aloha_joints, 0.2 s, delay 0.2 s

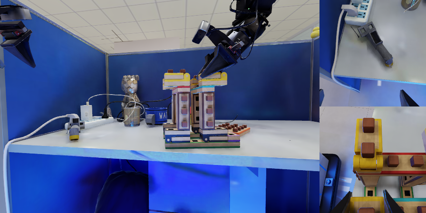R joints 8 101 89 -70 -47 -82, 332 -133 187, -3 74 -68, 100 4 -1, 31. L joints 7 51 49 -37 8 8, 292 318 216, 76 -5 -65, -7 -100 0, 77. Camera -54 -23 124, 100 1 -4, 1 -100 -1
[0.118, 0.893, 0.854, -0.646, 0.147, 0.138, 0.87, 0.134, 1.759, 1.545, -1.227, -0.821, -1.440, 0.36]

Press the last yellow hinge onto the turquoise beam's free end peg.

[0.118, 0.893, 0.854, -0.646, 0.147, 0.138, 0.88, 0.116, 1.758, 1.510, -1.207, -0.824, -1.446, 0.20]
